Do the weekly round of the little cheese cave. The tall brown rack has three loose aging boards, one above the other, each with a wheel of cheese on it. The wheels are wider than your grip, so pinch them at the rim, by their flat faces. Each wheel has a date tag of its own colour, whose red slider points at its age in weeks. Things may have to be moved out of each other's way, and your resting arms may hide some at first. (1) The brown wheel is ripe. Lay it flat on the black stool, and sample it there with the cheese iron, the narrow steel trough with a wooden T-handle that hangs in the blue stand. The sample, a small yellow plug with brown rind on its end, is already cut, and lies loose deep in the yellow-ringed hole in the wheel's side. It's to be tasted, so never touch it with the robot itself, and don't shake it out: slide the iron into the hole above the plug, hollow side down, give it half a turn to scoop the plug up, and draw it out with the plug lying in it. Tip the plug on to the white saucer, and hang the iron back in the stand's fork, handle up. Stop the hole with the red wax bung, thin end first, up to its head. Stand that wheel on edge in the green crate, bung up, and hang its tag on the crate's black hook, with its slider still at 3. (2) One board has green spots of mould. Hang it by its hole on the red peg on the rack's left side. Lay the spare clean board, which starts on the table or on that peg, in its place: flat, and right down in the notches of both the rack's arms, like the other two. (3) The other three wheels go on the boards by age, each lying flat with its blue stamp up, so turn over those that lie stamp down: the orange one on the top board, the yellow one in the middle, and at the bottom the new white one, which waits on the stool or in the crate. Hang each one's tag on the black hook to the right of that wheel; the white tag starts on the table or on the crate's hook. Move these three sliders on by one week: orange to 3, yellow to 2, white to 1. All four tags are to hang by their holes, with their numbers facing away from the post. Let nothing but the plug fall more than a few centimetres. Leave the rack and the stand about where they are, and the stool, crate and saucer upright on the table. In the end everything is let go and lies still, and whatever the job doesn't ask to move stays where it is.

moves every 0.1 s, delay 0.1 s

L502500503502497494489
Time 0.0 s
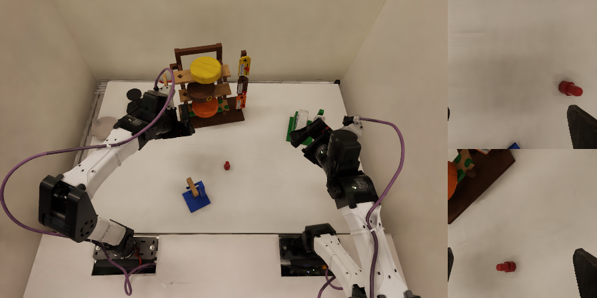C559 R559667360496543590577559475082 L463689383534571562593464490083

L504500507503493489489
L506499512506490482492
L509491518510487477500
L510483522513486473500
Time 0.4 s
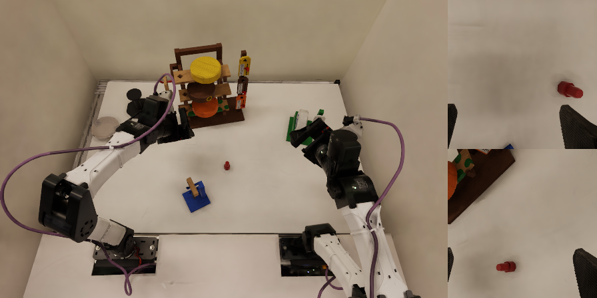C559 R559667360496543590577559475082 L463695382535571562591459496072

L511476526515485472500
L511472527516484471500
L511472528516484470500
L510472527516484470500
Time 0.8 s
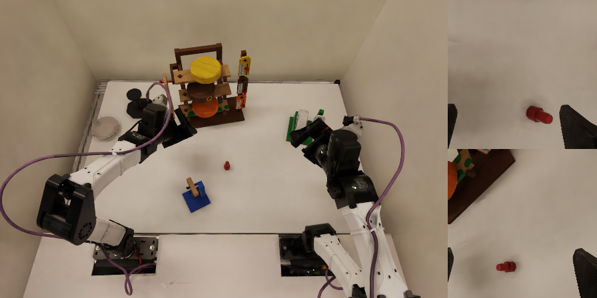C559 R559667360496543590577559475082 L465697386539560570580441506072

L509471527517483470500
L508471528517483470500
L508473528516483471500
L508476527515483471500
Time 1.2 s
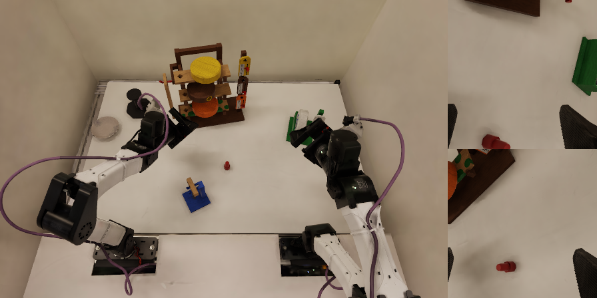C559 R559667360496543590577559475082 L467696390540544580562422512072

L508478525515483472500
L507478524515483472500
L506476524515482471500
L504475524516482471500
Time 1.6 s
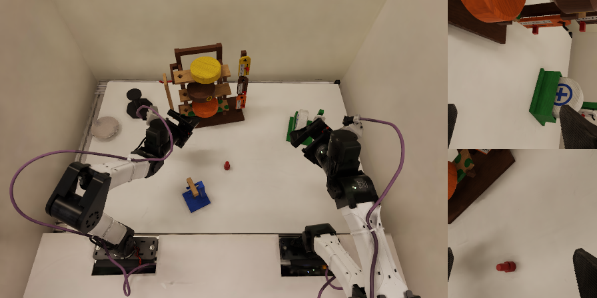C559 R559667360496543590577559475082 L470697395536531588541410515072

L503474523516481471500
L501474524515482473500
L499474525514484475500
L498473524514486479500
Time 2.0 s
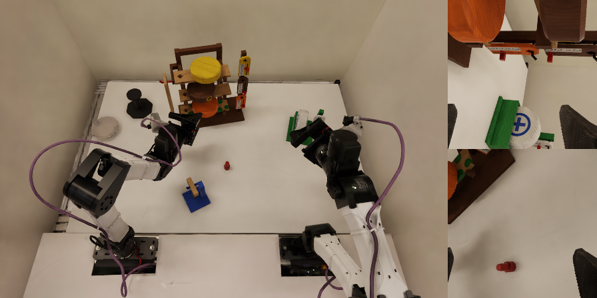C559 R559667360496543590577559475082 L474698400527519594518403514072

L498471523513489484500
L499467522512492488500
L499466521511495491500
L500470519510496493500
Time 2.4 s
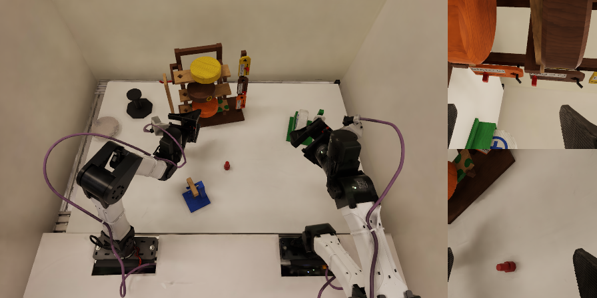C559 R559667360496543590577559475082 L473698405520512597507401511072

L501476517508497494500
L501481517507497495500
L500481514507498496500
L499480512507498496500
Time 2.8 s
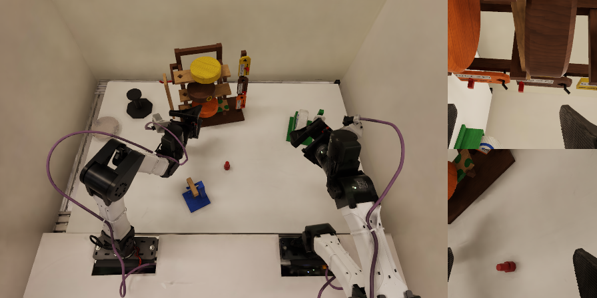C559 R559667360496543590577559475082 L474697407519510598504400509072

L498480509507498496500
L498479509507498496500
L497480509506498497500
L497480509506498497500
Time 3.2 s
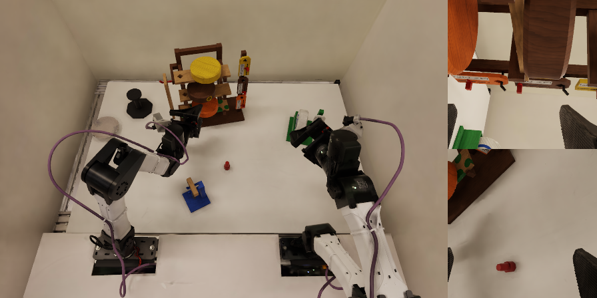C559 R559667360496543590577559475082 L475696408519509598503400508072

L497483508505498497500
L497488505504498498500
L497495502
hold
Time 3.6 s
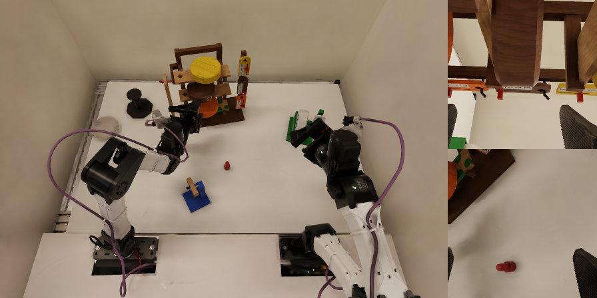C559 R559667360496543590577559475082 L474691410518503598500400503072

hold
L500502500
L500503500
L500502500
hold
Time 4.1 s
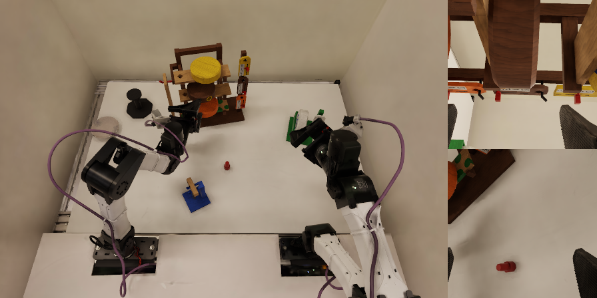C559 R559667360496543590577559475082 L474691410517503598500400503072

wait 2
L500499509500499500500
L500498516501499499500
L500498516
L500501515501499500500
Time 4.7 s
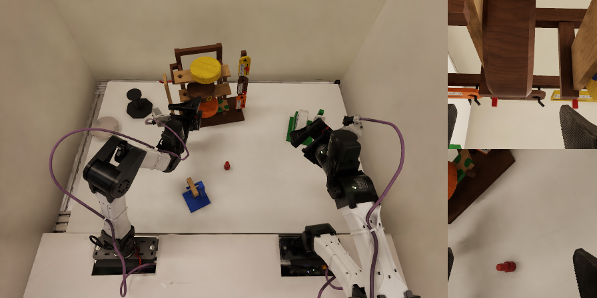C559 R559667360496543590577559475082 L474690413516501599499400501072

L501502512
L503500513501500500500
L502500511
L502500509501500500500
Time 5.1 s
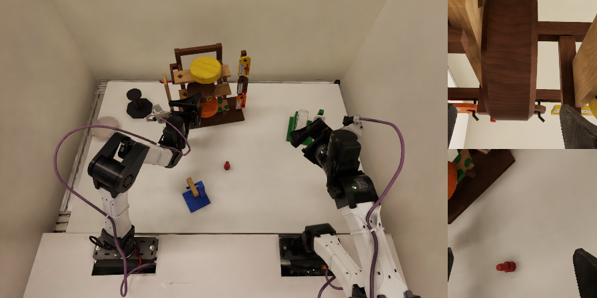C559 R559667360496543590577559475082 L474691418515500599499400501072

L502500508
L503499509501500500500
L503499509
L502499506
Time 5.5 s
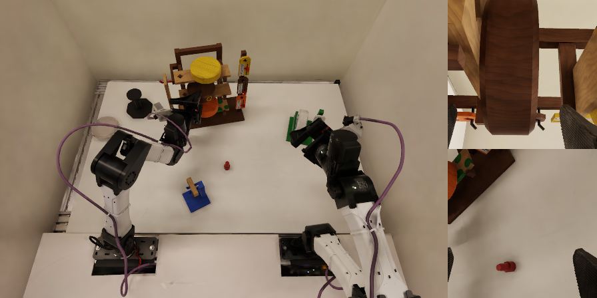C559 R559667360496543590577559475082 L474691420514500599498400500072

L502500503
hold
hold
hold
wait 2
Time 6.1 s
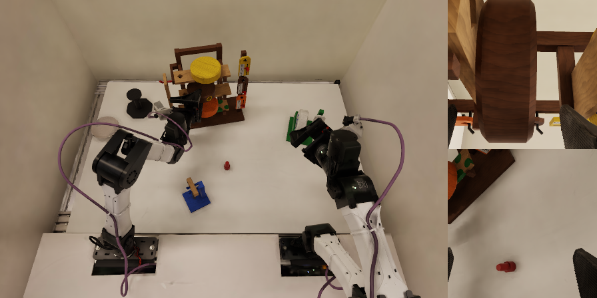C559 R559667360496543590577559475082 L474690421513499599498400499072

hold
L501502500
L501503500
L501503500
L500502500
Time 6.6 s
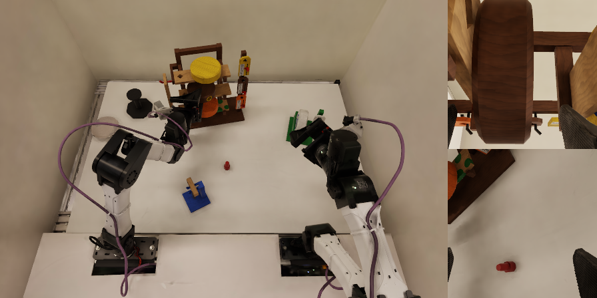C559 R559667360496543590577559475082 L474690422513499599498400499072

hold
hold
L500501500500500500460
L500501500500500500460
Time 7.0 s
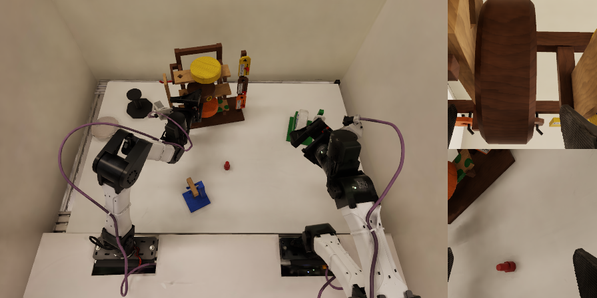C559 R559667360496543590577559475082 L474691422513499599498400499067

L500501500500500500460
L500501500500500500466
L501500500500500500467
L500500500500500500467
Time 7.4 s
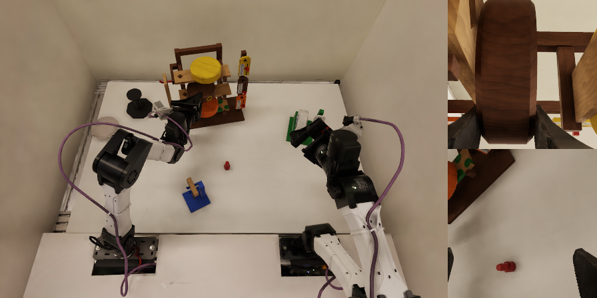C559 R559667360496543590577559475082 L474691422513499599498400499034

L500500500
L500498500
L500495500
L500493500501500499490
L500490499
L500490499
L500491499
L500491499
L500491499
L500491499
L500491499
L500491499
L500491499
L500491499
L500492499
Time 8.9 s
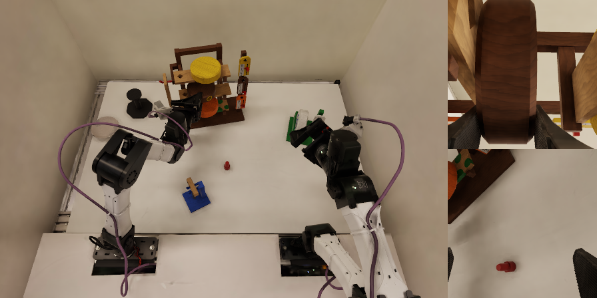C559 R559667360496543590577559475082 L475690422514500599498400500034

L500493499
L500493500503500499490
L500493500503500499490
L500493500503500499490
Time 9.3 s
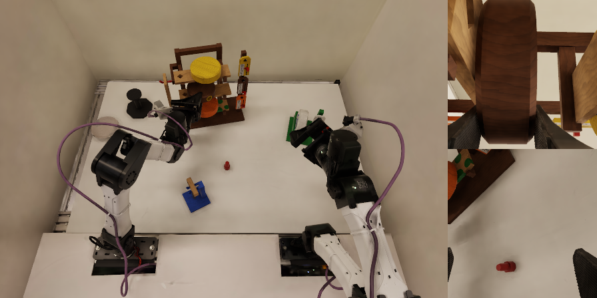C559 R559667360496543590577559475082 L474690422513500599499400501034

L500493500503500499490
L500493500503500499490
L500493500503500499490
L500494500503500499490
L500494500
L500494500
L500494500
L500496500
hold
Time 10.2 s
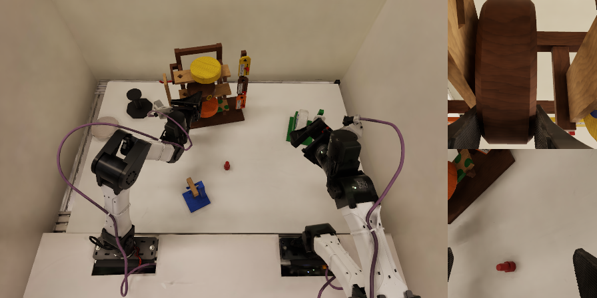C559 R559667360496543590577559475082 L474689422513498599498400499034

hold
hold
hold
L500502500
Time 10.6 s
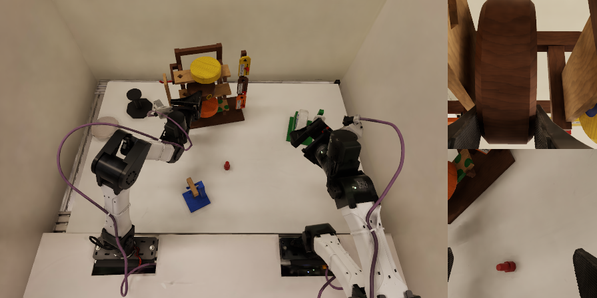C559 R559667360496543590577559475082 L474688422513497599497400497034

L502498493
L503494486500502500490
L505493474499503500490
L507492462499505500490
L510492453498506500490
L513494450498508500490
L505500449498507501490
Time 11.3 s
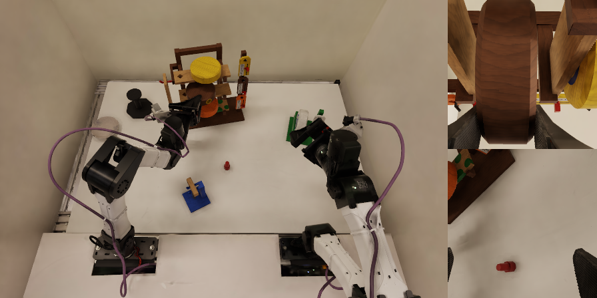C559 R559667360496543590577559475082 L475684412517497598497400497034

L496507450497507501490
L495510465497505501490
L484512474498503501490
L476512478499503501490
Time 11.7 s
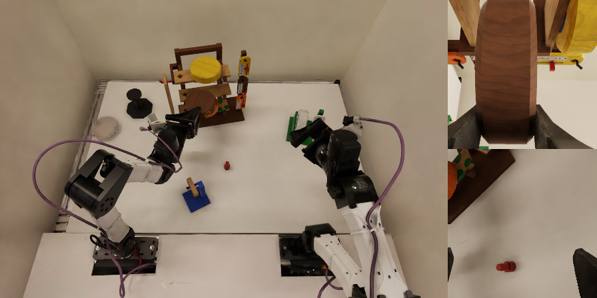C559 R559667360496543590577559475082 L474684399523498597498400498034

L465518475499503501490
L471513482
L472508482
L474507481501504500490
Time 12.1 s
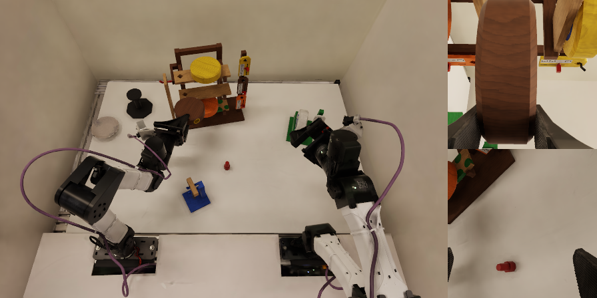C559 R559667360496543590577559475082 L464687394523499597499400500034

L466512475501504501490
L472510481
L474510481501503501490
L475510481501505500490
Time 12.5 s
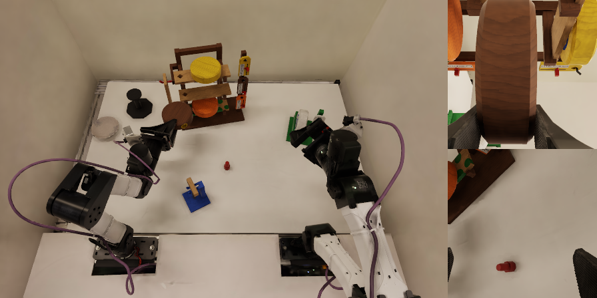C559 R559667360496543590577559475082 L453689390523498597499400499034

L467513478500505501490
L474511482500504500490
L476509490500505500490
L477507497501506500490
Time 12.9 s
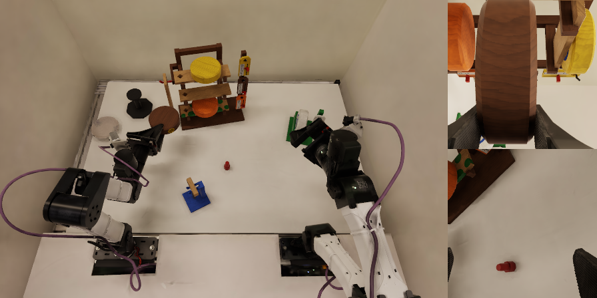C559 R559667360496543590577559475082 L441691387523497597499400497034

L467511502500505501490
L476515502498504500490
L483513511498506500490
L487505520500507500490
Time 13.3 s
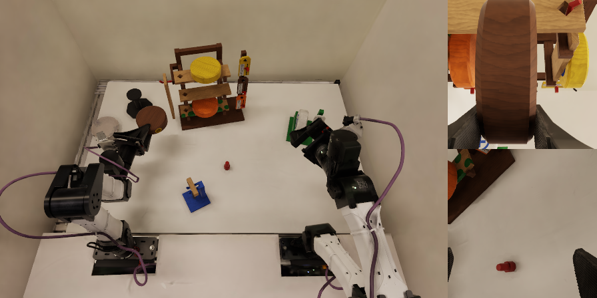C559 R559667360496543590577559475082 L430693389521497598499400497034

L481502529501507500490
L481504523500503500490
L481508522498503499490
L482510523497504499490
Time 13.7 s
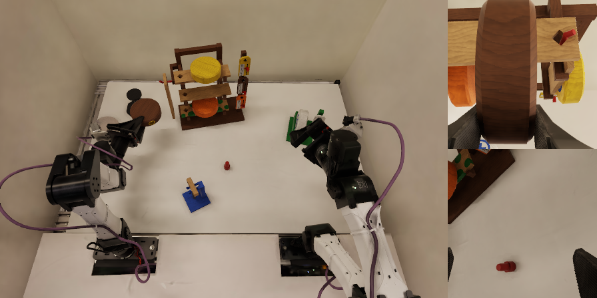C559 R559667360496543590577559475082 L424692397524494597500400494034

L476510531497504499490
L479513525496502498490
L480517524494502498490
L480521525492503497490
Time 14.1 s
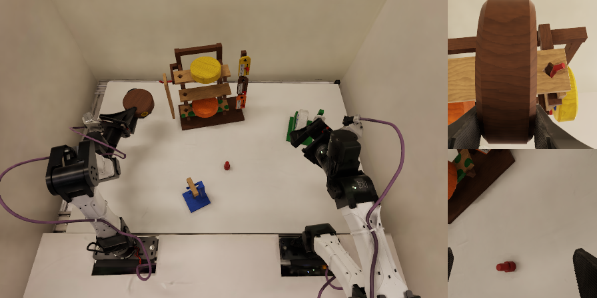C559 R559667360496543590577559475082 L417690406526490596501401489034

L474521532492503497490
L478521526492501497490
L478524525491501496490
L479525526491502496490
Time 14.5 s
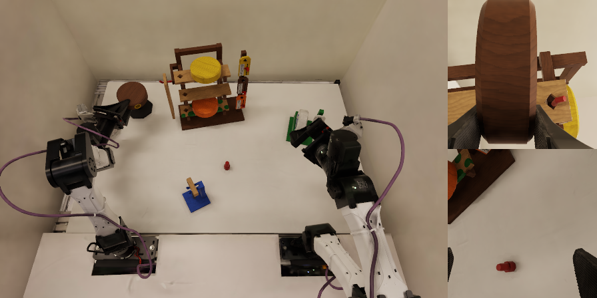C559 R559667360496543590577559475082 L409689414527489596502401488034

L474523531491502496490
L476523525491501496490
L481526522490501495490
L488529520490502495490
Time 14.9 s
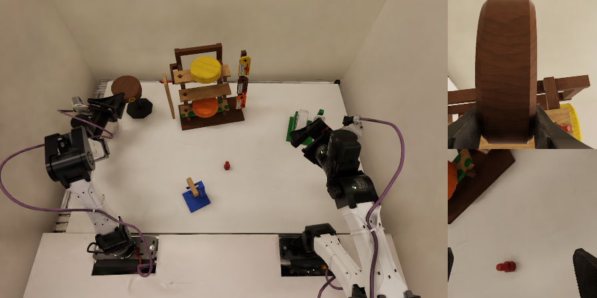C559 R559667360496543590577559475082 L402690423527489596503401488034

L491530521491502495490
L491531519491502495490
L492528513491501495490
L495526510491501495490
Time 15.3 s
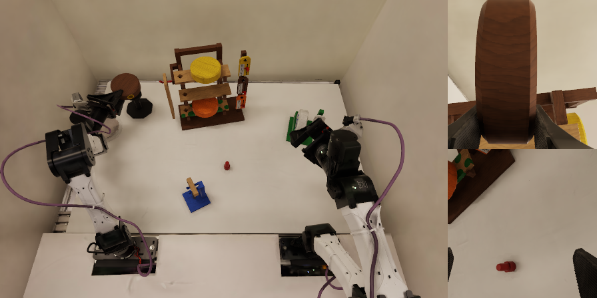C559 R559667360496543590577559475082 L400692429529490595503401489034

L497525508491501495490
L499526509492501495490
L499528509492501495490
L500529510492501495490
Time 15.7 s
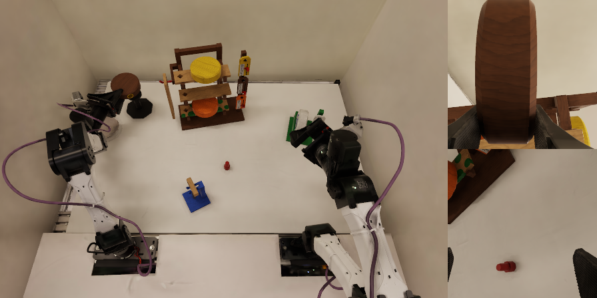C559 R559667360496543590577559475082 L399694431530491595502401489034

L502527509492501495490
L502523507492501495490
L503520505493501495490
L503519504493501495490
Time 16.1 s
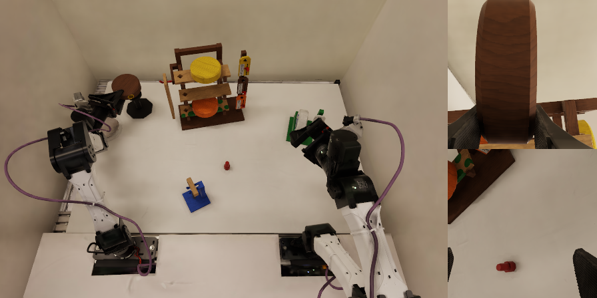C559 R559667360496543590577559475082 L399697432530492595502400490034

L503519504493501495490
L503519504493501495490
L504519504493501496490
L503518503493501496490
L502513502494500497490
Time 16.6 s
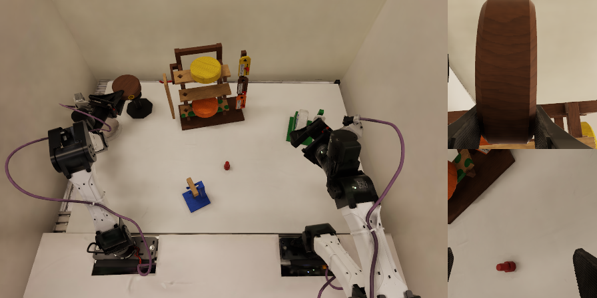C559 R559667360496543590577559475082 L399699433530493595501400493034

L502506501497500498490
hold
L501498500
L499497500
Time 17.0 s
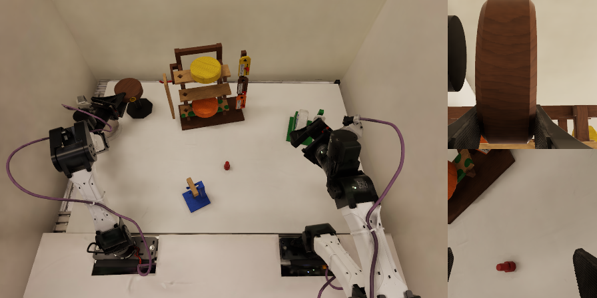C559 R559667360496543590577559475082 L400702433531497595498400498034

L499498500
L499498500
L499498500
L499498500
L499498500
L500498500
L500498500
L500498500
L500498500
L500498500
L500498500
L500498500
L500498500
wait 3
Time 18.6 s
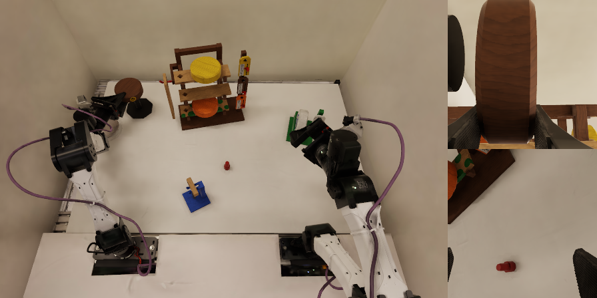C559 R559667360496543590577559475082 L400702433531497595499400497034

hold
L502504504500501500490
L503508507
L503510509499502499490
L504515507
L504516506497501499490
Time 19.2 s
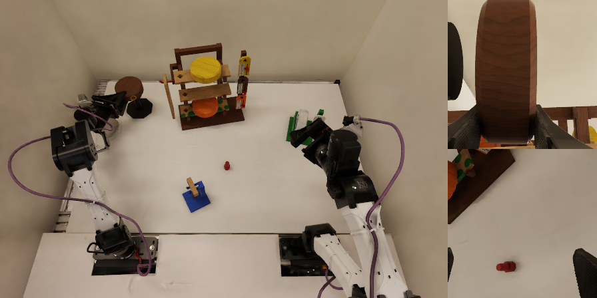C559 R559667360496543590577559475082 L400702435531496595499400496034

L503515504497501499490
L503512504
L502512503
L501513501497501499490
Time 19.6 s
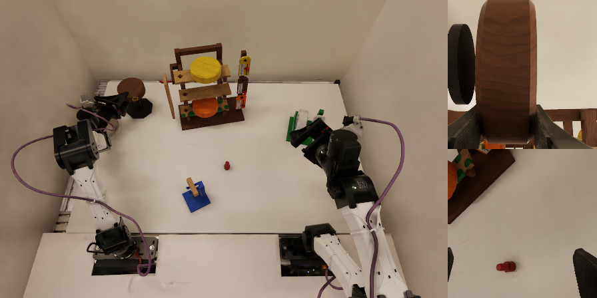C559 R559667360496543590577559475082 L401705436532497595499400497034

L501513500497500498490
L501511500497500499490
L501508500
L501507500
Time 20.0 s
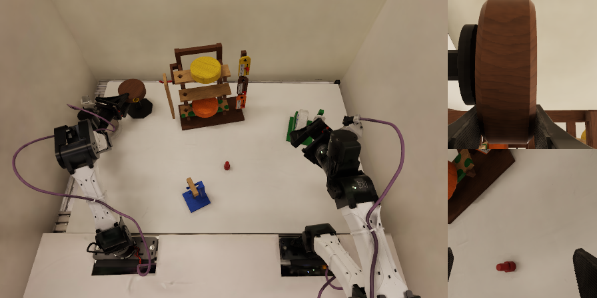C559 R559667360496543590577559475082 L401707436532497595498400498034

L501507500
L501507500
L501507500
L500507500
L500506500
L500504500
L500503500
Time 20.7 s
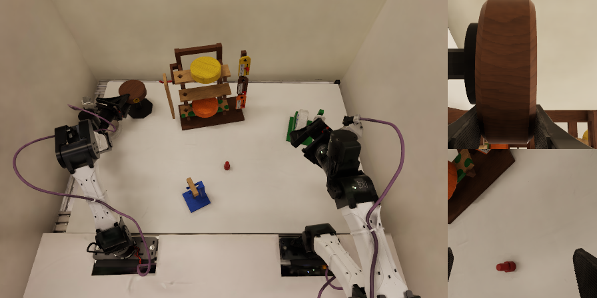C559 R559667360496543590577559475082 L401708436532498595498400499034

L500502500
hold
hold
L500500500500500500539
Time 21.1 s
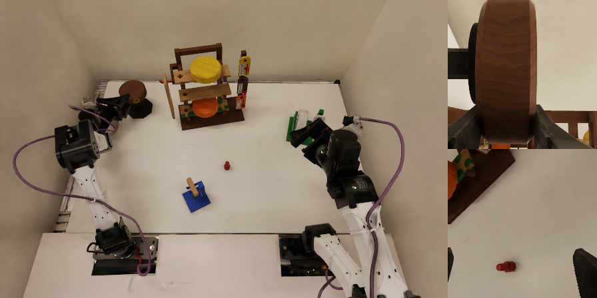C559 R559667360496543590577559475082 L401708436532499595497400500034

L500500500500500500539
L500500500500500500536
hold
hold
